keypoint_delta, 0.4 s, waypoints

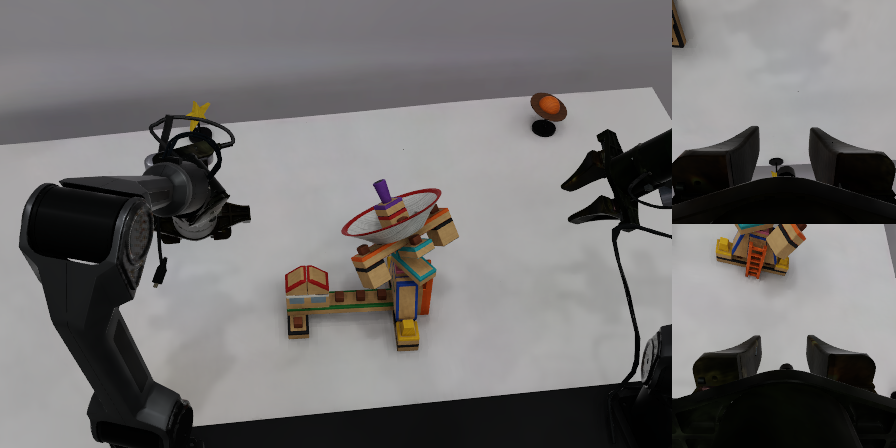R 334 848 829, -61 77 19, -9 -30 95, 43. L -199 874 802, -14 85 50, -98 -6 -18, 40. Camera 1047, 0 73 68, 100 0 0

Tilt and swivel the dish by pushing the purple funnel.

R500500500501501496500498505 L501500501496499501505500501
